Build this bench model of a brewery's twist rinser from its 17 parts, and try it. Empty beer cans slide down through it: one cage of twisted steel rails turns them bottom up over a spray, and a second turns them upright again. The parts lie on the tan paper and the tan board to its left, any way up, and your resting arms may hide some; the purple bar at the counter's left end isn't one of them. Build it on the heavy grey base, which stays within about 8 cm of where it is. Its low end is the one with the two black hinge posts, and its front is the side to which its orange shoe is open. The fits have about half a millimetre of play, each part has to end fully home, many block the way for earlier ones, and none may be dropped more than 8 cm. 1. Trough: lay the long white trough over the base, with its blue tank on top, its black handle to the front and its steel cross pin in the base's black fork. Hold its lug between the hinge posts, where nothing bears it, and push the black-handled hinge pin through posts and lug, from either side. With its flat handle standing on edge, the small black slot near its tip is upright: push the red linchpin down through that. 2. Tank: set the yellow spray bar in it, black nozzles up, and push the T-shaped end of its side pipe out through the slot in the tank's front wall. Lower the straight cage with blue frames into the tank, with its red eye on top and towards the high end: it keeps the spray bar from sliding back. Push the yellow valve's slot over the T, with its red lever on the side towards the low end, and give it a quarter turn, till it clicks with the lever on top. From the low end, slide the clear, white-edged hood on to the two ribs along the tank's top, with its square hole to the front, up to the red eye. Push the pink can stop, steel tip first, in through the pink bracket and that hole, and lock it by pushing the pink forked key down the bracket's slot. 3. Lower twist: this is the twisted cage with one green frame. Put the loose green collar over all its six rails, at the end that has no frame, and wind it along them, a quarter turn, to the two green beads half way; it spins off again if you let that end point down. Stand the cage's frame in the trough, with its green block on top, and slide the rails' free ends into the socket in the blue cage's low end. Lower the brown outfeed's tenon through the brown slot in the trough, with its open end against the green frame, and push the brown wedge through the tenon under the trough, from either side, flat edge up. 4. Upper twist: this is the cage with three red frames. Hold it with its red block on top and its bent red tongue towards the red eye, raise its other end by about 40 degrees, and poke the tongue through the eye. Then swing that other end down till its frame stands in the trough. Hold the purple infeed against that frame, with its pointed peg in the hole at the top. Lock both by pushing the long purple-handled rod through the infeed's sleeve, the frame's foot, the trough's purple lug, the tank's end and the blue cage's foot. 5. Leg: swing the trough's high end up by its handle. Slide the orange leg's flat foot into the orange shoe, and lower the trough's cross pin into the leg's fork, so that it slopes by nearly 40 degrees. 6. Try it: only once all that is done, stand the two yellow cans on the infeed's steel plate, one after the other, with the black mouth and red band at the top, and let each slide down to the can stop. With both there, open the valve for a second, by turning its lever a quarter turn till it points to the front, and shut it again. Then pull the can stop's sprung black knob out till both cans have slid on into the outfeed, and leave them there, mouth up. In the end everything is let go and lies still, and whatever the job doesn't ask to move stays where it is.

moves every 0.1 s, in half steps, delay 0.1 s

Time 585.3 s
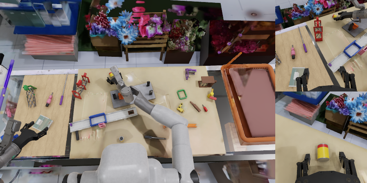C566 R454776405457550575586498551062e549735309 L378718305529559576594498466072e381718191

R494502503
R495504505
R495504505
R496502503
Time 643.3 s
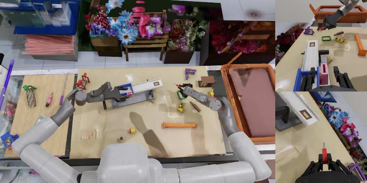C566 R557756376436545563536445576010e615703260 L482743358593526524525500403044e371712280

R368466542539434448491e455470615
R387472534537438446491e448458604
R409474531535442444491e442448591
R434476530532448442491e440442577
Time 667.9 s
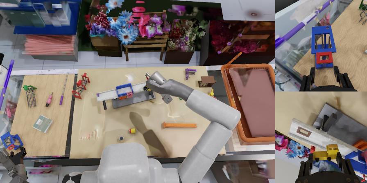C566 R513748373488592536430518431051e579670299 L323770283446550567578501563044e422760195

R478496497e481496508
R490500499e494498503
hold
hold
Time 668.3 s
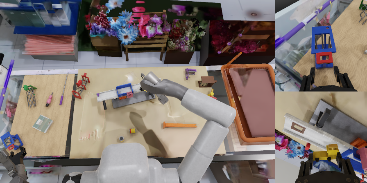C566 R509747372490593537430520431051e576669301 L323770283446550567578501563044e422760195

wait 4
R496500503e498502502
R485498508499504504490e489502507
R470494512499510506490e480500512
R460492517501514508490e468500516
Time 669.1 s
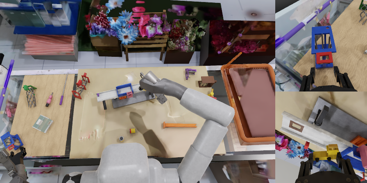C566 R507747374489592537428518433051e574669302 L323770283446550567578501563044e422760195

R447492518501518510490e459500519
R443494517497522510490e451502520
R438494514495524509490e445506521
R436498508495526509490e445508521
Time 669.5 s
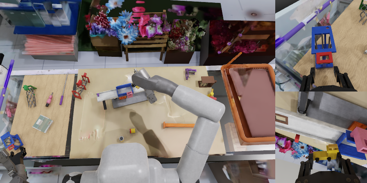C566 R496746377488592537417511445051e565669306 L323770283446550567578501563044e422760195

R438502498491526509490e443508519
R441504488487526506490e443510517
R445504485487524504490e446510513
R450506480487520504490e452510510
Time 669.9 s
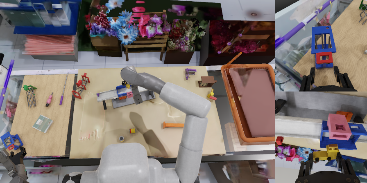C566 R484746375490594531407503462051e554671309 L323770283446550567578501563044e422760195

R460506479488516502490e461508507
R470506480490512501490e471508504
R483504488494506501490e483506504
R493500495e494502501
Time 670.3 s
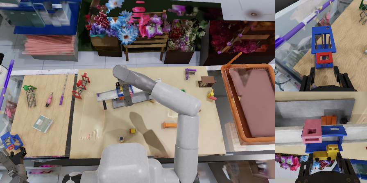C566 R477747371492597525404499472051e546672311 L323770283446550567578501563044e422760195

hold
hold
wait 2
R500506500
R498510500
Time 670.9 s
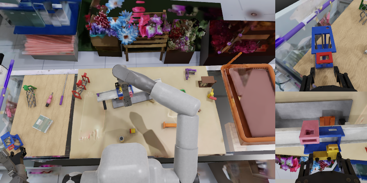C566 R476747371491597524404498473051e546673311 L323770283446550567578501563044e422760195

R498518500
R498522498
R500524498
R500522498
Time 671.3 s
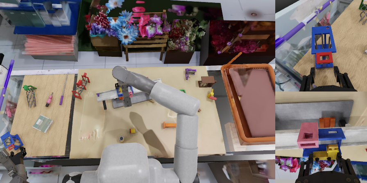C566 R476750371491597524404498473051e546674311 L323770283446550567578501563044e422760195

R500522500
R500522500
R502522498
R502520498
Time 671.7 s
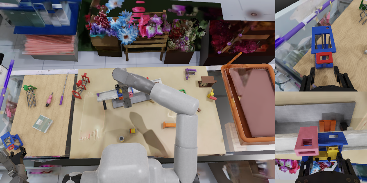C566 R475754371491597524404498473051e546675312 L323770283446550567578501563044e422760195

R502516500
R500514500
R500514500
R498512498
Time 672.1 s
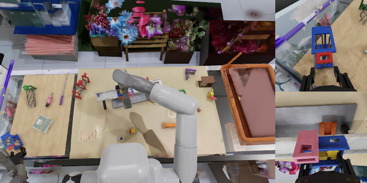C566 R475757371491597524404498473051e546677313 L323770283446550567578501563044e422760195

R498510498
R497508496
R499506496
R499504494
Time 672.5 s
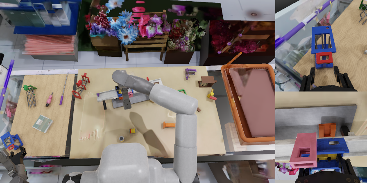C566 R475758370491597524404498473051e545677313 L323770283446550567578501563044e422760195

R501504494
R503502494
R504500497
R504500497
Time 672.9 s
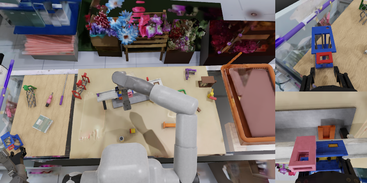C566 R475758369491597524404498473051e546677313 L323770283446550567578501563044e422760195

R502500496
R502500496
R503500494
R503500494
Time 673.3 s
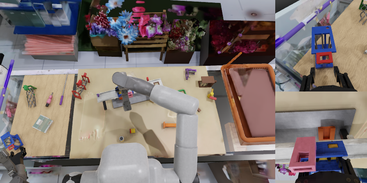C566 R475759368491597524404498473051e546677313 L323770283446550567578501563044e422760195

R503500494
R502500496
R503500494
R505500495
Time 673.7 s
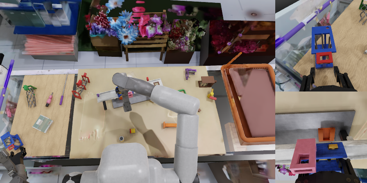C566 R475759367491597524404498473051e547676312 L323770283446550567578501563044e422760195

R503500494
hold
hold
hold
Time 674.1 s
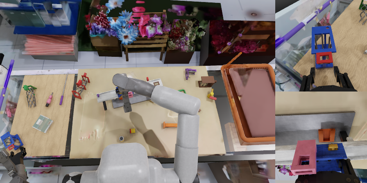C566 R476759366491597524404498473051e548676312 L323770283446550567578501563044e422760195

hold
R502500500500500500514
R502500500500500500505
hold
hold
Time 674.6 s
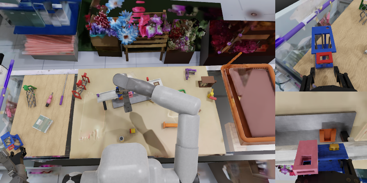C566 R476759367492597524404498473057e548676312 L323770283446550567578501563044e422760195

hold
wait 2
R500494500
R502488500
R502446500
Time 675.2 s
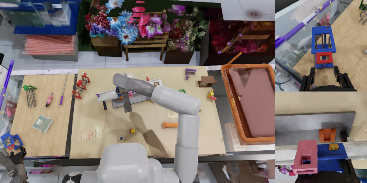C566 R476758366491597524404498473055e548675312 L323770283446550567578501563044e422760195

R502408502
R499430508
R501476508
hold
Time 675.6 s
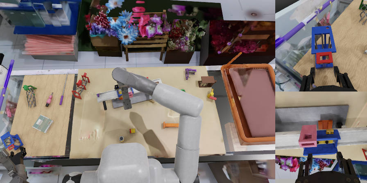C566 R476746366491597524404498473055e548670310 L323770283446550567578501563044e421760195

hold
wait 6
L498502504500500498478
L495506507500500498478
L495506511500500500486
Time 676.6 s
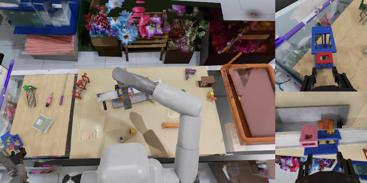C566 R476746367491597524404498473055e548671310 L323771283446550567578500563031e421760196

L495506511
L495504509
L495504507e487492492
L495506507e487490490
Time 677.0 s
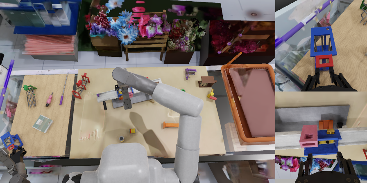C566 R476746367491597524404498473055e548671310 L322772285446550567578500563023e420761196

L496508503
L496506503
L496504503
L497504506
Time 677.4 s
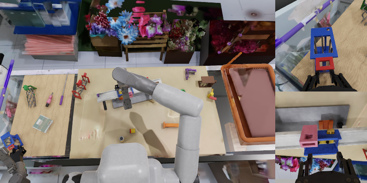C566 R476746367491597524404498473055e548671310 L321773286446550567578500563023e418760196

L497504506
L495504505
L495504505
L495504505
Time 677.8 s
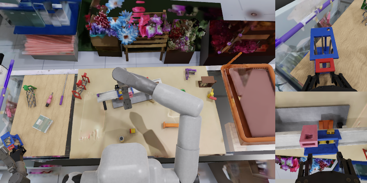C566 R476746367491597524404498473055e548671310 L320773287446550567578500563023e417760196

L497504506e491492495
L497504506e489492495
L498506504
L498504502
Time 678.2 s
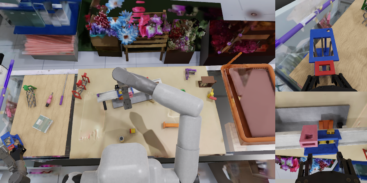C566 R476746367491597524404498473055e548671310 L320774288446550567578500563023e416759196

hold
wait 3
R507500505e506500501
R531496524504504502500e522502499
R566490551508510503500e547502496
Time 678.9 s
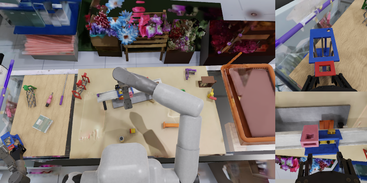C566 R478746368491597524404498473055e550671310 L319774288446550567578501563023e416759196

R604488570510516503500e566504492
R635488578509518505500e582508486
R668490578509522505500e598512478
R693496571512526503500e607518469
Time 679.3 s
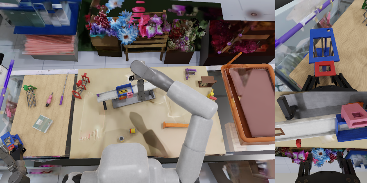C566 R501743382492594532401497483055e564672307 L319774288446550567578501563023e416759196

R712506557510526501500e610524458
R727518535508526501500e610530447
R734528514506528501500e607534437
R731538487502528500500e600536430
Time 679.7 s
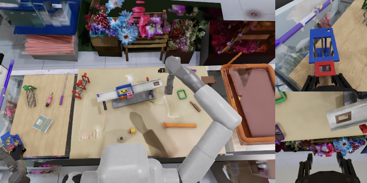C566 R546745393499591541400498502055e586677298 L319774288446550567578501563023e416759196

R718546465500526502500e588540425
R700552449498524502500e576540423
R678554436496522499500e564538425
R648552432496520499500e551536432
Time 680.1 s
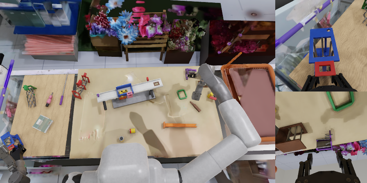C566 R591754386507591540402498520055e603685284 L319774288446550567578501563023e416759196

R613546436496516501500e538530440
R579536450496510503500e526522457
R544520469498506502500e513512473
R516506488e505504489
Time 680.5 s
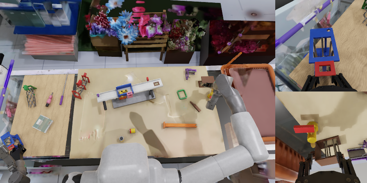C566 R612763374510593536404499529055e610690273 L319774288446550567578501563023e416759196

R500500500
R498498504
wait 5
R507512489e505506489
R518536468e514516470
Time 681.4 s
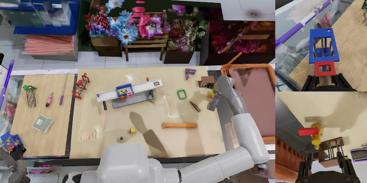C566 R614764373510592537405499530055e611691271 L319774288446550567578501563023e416759196

R519544458e515518464
R507526473e509510479
R499504494
hold
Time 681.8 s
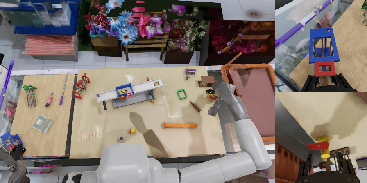C566 R616770368510593536405499530055e613693267 L319774288446550567578501563023e416759196

hold
hold
L500500500500500500478
L500500500500500500478
L500500500500500500490
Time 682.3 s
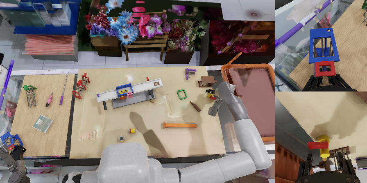C566 R616769368510593536405499530055e613693267 L319774288446550567578501563010e416759196

L500500500500500500493
L500500500500500500493
L500500500500500500493
L500464500
L500430500
L494404501
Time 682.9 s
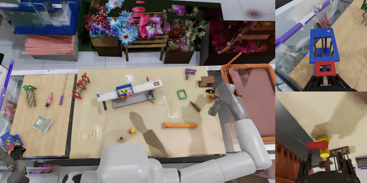C566 R616769368510593536405499530055e613693267 L320771288447552567578500563008e414759196

L496404501
L496440501e472486498
L496476501e489488493
L499498496
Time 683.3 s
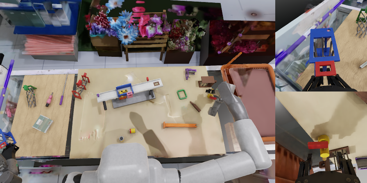C566 R616769368510593536405499530055e613693267 L320757288446550567578500562008e408757197

hold
hold
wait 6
L499498510500502502493e494500503
L497490538501506508493e480502514
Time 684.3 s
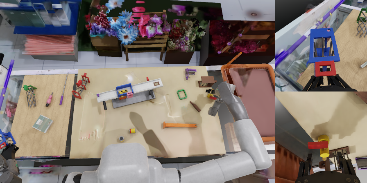C566 R616769368510593536405499530055e613693267 L319757288446550567578501562008e407757197

L498480580502514516493e464504526
L505468620503522525493e451504540
L517452651504530535493e439502553
L536436674505534543493e432498562
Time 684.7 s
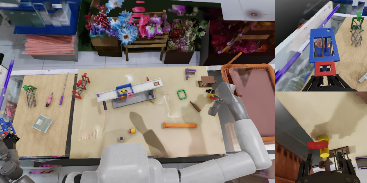C566 R616769368510593536405499530055e613693267 L319751306446541573583514554008e400757203

L560422691506540549493e426490571
L584410696507544557493e424480577
L611404690506548565493e423468579
L635408676505550571493e426456577
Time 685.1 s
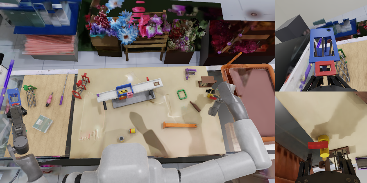C566 R616769368510593536405499530055e613693267 L331733344457518588583547531008e385753217

L654420655503550573493e430446574
L663440630501548575493e437438569
L660462603499548574493e446434562
L648486575497544570493e455432551
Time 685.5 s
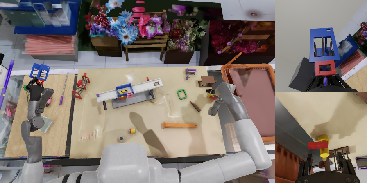C566 R616769368510593536405499530055e613693267 L363717373487499599552585507008e371742231

L626508552494538564493e463432540
L601524533493534558493e472438531
L572532519494526548493e479448522
L545532510494518533493e486460514
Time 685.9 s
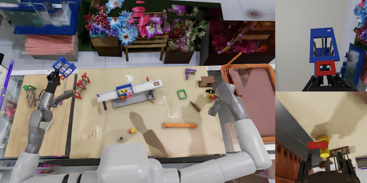C566 R616769368510593536405499530055e613693267 L387719383514503599509600496008e364730238

L524520503495510520493e493476507
L506506503497504508493e498490504
hold
hold
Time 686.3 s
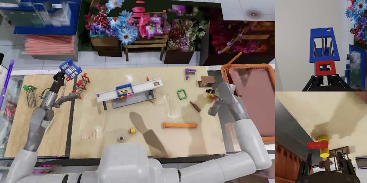C566 R616769368510593536405499530055e613693267 L392722384520508598496600493008e363725240

hold
hold
L500500502502500500493e500502500
L499498504504500502493e501506504
L503494508508502503493e503510508
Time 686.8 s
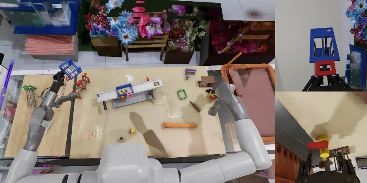C566 R616769368510593536405499530055e613693267 L392722384520507598496600493008e363725241

L506490515512504502493e504514515
L510490519514506504493e505516521
L517488524516508504493e507518527
L529486528519512506493e508520533
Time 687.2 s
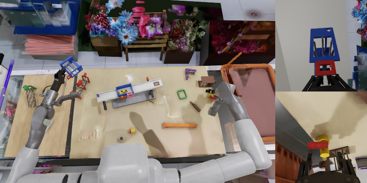C566 R616769368510593536405499530055e613693267 L394720387524500597492600502008e364728244

L543486530521514509493e511520540
L555484529521518509493e512518546
L571482527521522511493e513512554
L585482527522524515493e515506560
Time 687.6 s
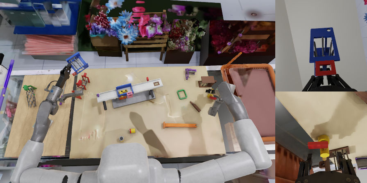C566 R616769368510593536405499530055e613693267 L404718393536487592487597519008e366731252

L602484523522530517493e516500567
L611484518522534519493e517492571
L615486513521534523493e519482571
L618490505519536527493e519472571
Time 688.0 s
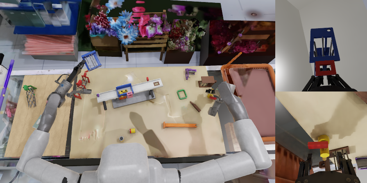C566 R616769368510593536405499530055e613693267 L425715396558480579480590538008e369731265

L617494497517538528493e521464569
L606498491516536530493e522456567
L594502488514534534493e522448561
L578506486511532538493e521442555
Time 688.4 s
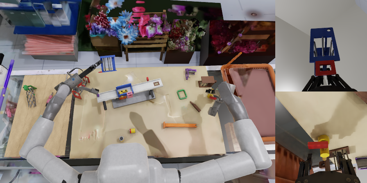C566 R616769368510593536405499530055e613693267 L449716395581487558474580554008e373723279

L560508485509530537493e522438549
L540510489508526535493e521436543
L523508493508522535493e520436535
L509506495506516535493e519438527
